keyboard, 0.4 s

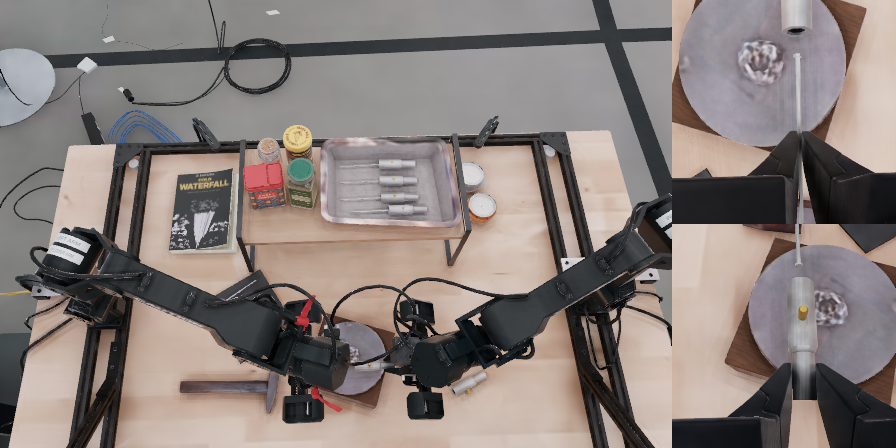R 92 939 168, -62 79 -1, -3 -1 100, 12. L -33 935 164, 32 95 2, 4 1 -100, 2. Camera 1046, 0 91 42, 100 0 0

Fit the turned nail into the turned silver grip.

R> f1 l1 x12 L> d14 f1 x2
